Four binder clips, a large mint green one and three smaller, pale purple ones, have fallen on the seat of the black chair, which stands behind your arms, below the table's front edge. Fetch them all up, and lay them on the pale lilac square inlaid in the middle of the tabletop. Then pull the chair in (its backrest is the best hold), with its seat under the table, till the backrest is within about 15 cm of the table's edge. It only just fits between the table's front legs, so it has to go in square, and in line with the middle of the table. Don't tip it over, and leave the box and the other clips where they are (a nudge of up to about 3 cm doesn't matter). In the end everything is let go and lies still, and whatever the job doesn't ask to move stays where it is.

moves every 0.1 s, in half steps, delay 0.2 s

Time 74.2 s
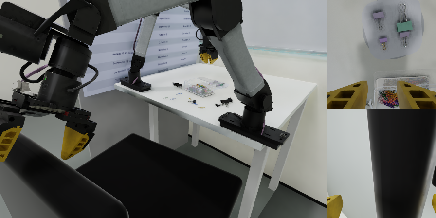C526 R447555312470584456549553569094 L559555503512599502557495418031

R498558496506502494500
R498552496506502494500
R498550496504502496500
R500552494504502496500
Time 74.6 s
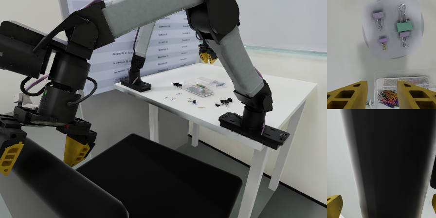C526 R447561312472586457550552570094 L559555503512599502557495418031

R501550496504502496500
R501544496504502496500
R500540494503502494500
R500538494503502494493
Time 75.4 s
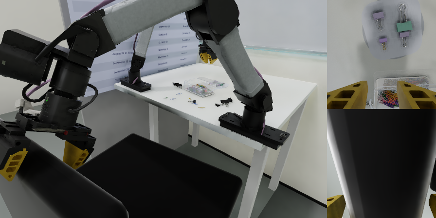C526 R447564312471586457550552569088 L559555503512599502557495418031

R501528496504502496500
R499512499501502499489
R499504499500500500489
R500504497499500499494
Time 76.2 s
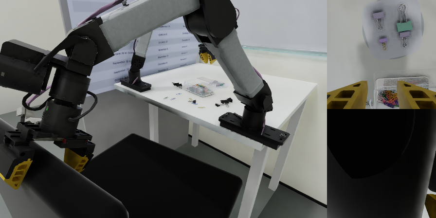C526 R447567312472587459552549570079 L559555503512599502557495418031

R500504500500500500487
R500504500500500500488
R500504500
R500504500
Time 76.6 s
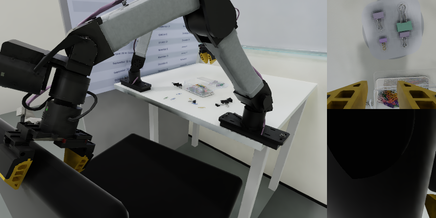C526 R447567312472587459552549570079 L559555503512599502557495418031

R500504500
R500504500
R500504500
R500504500
R500504500
R500504500
R500504500
R500504500
R500504500
R500504500
R500504500
R500504500
R500504500
R500504500
R500504500
R500504500
R500504500
R500504500
R498494514490510496490 L477498478499506501540
R497484530481520493490 L455496457499514504540
R497482533480522492490 L451496456497514506540
R494476538473530491490 L439486451497516506525
R487468548466536490490 L434480451497516503516
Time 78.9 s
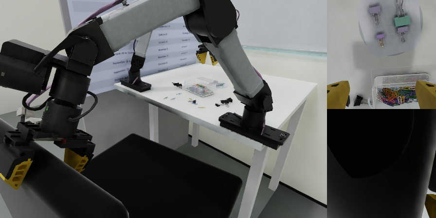C526 R447567311472587459552549570079 L557556499510599502554496416074

R483464556460542487490 L424484447497518506500
R478456564454546484490 L418484438497522509500
R479450571454550481460 L419486440497522509500
R475448578454554481460 L421490444496520510500
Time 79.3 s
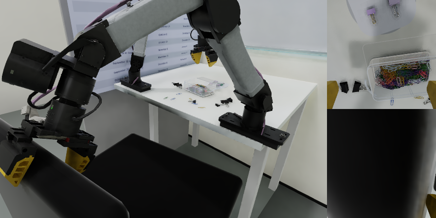C526 R447567312469584455552555566082 L549555491509600501546497411094

R477450580461552480460 L417490446496520510500
R500500500500500500490 L500500500500500500500
R500500500500500500490 L500500500500500500500
R499500504 L509502508
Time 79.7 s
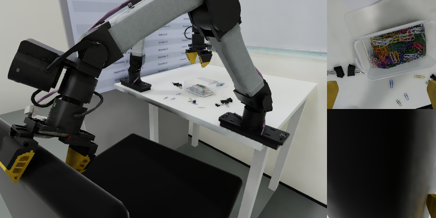C526 R447566312469581450552559562082 L540553481506600499536497407094

R496500507 L496500502
R496500507 L493498504
R497500506 L493498504
R499500501500500500490 L493498504
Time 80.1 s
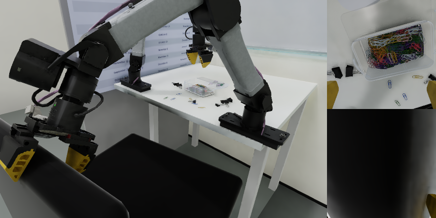C526 R447566312469580449553559561082 L542553482506600499536497407094

R500500500 L493498504
L493498504
L494498503
L494498503
L493500502
L493500502
L494500500
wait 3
R497494511497506497490 L475498482499506504500
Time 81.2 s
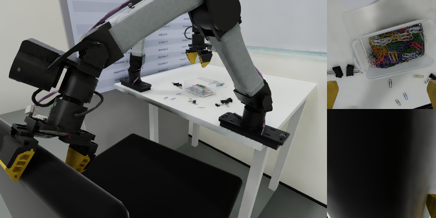C526 R447566312469580449553559561082 L541553482506600499536497407094

R495490523496512496490 L452496463497514506500
R494486533496516493490 L432492447496520507500
R494482538493520490490 L426490438493522507500
R493482540493522490490 L445492453493516507500
R493478545491524489490 L447496455492514509500
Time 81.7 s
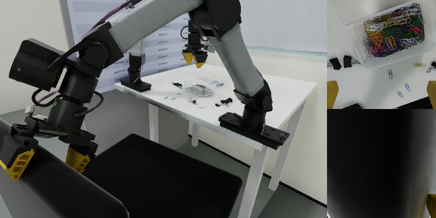C526 R447566312469580449553559561082 L534553477504600499529498404094

R491476553490528488490 L441498449493514510500
R490474554490530488490 L447498455493512510500
R489472561488532486490 L441494449492514509500
R489468567487536485490 L439494448490514510500
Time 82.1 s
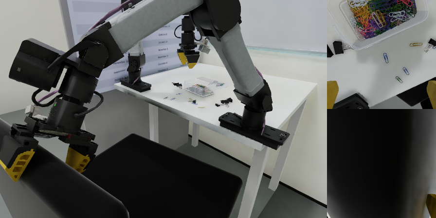C526 R447566312469580449553559561082 L525551470502600497519497402094

R489468567487536485490 L449498460492510509500
R488466571485538483490 L445496453490512510500
R485464577485542483490 L441496452490514510500
R485462582484544482490 L429494444489516512500
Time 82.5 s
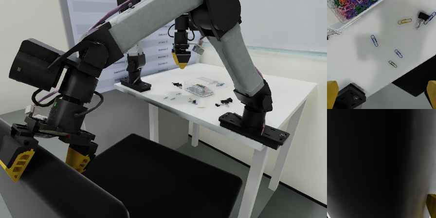C526 R447566312469580449553559561082 L517550463499600494510494401094

R484462590484546482490 L423492438489520512500
R485462594484546482490 L425492442488518513500
R486462599484546482490 L426494444488516513500
R486462602485548481490 L425494445489516514500
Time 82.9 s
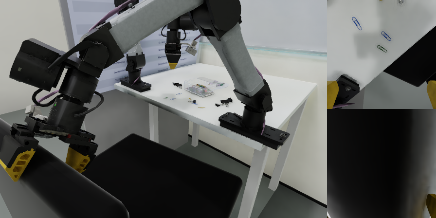C526 R447566312469580449552559561082 L507549455495599491498491400094

R487464606485548481490 L425494445488516513500
R487464609488548480490 L426492447486516514500
R487464615488548480490 L428494448486516514500
R489466619490548479490 L429492444485516513500
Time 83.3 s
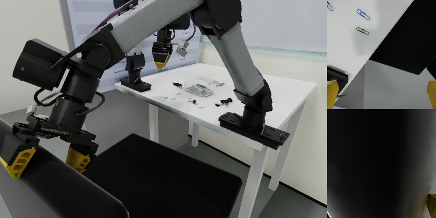C526 R447566312468579447552561559082 L496548447490599487486486402094

R488466623490550479490 L428492442483518512500
R488466626492550479490 L429492441482516510500
R486466630494550480490 L432490441482516510500
R486466633495550479490 L433490439482516510500
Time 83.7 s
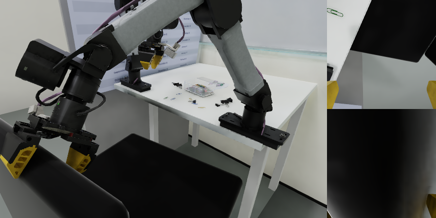C526 R447565312468577445552563558083 L485547440484597483475480405094

R487468639497550480490 L432490438480516512500
R487468639498550479490 L452492452483510509500
R488468638498552479490 L474494467487502507500
R487468642501552479490 L468494464487504507500
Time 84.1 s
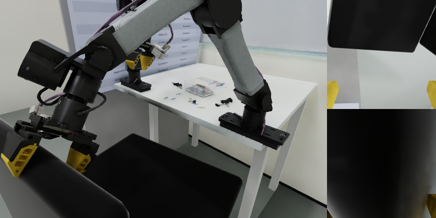C526 R447565313468575443552565556083 L474546433479596479465473410094

R487470642502552477490 L474496470490504507500
R487470642502552477490 L478496474492504506500
R487468642504552479490 L490498482494500506500
R488470640504552479490 L493498485496500504500
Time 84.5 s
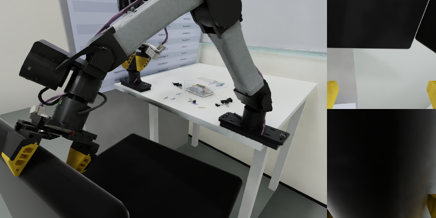C526 R447565313468575441552565555083 L470545430477594477463469412094

R488470640504552479490 L495498485496500504500
R488470640504552479490 L494498486496500504500
R488470640505552477490 L495500487
R487470642505552477490 L496500490
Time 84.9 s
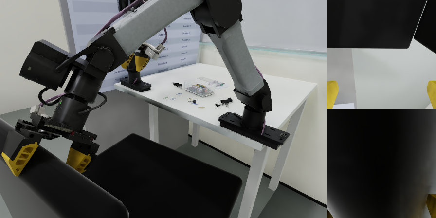C526 R447565313468574441552566555083 L470545429477594476464468412094

R487470642505552477490 L498502493
R487470642505552477490 L498502496
R487470642505552477490
R488470640505552477490
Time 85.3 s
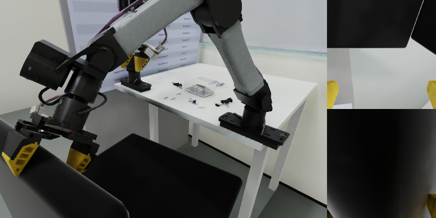C526 R447565313468574441552566555083 L469545428475593474464466413094

R488470640505552477490
R500500500500500500490 L500500500
hold
R499500510
R497500511
R497500509
R500500503500500500490
R500500500
hold
R499500504
R497500506
R497500506
R497500506
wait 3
R500500500500500500514 L491504475496500499500
R500500500500500500513 L483506448493500499500
R503498497506494503512 L475510424489498497500
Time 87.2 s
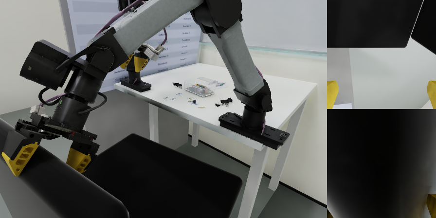C526 R447565313468574441552566555083 L469545428475593474464466413094

R507488493512488508500 L476510409486496495500
R508482491516486512500 L482500411483494495500
R521476484520490508500 L485494406479492493500
R536472474521494504500 L485496403479492493500
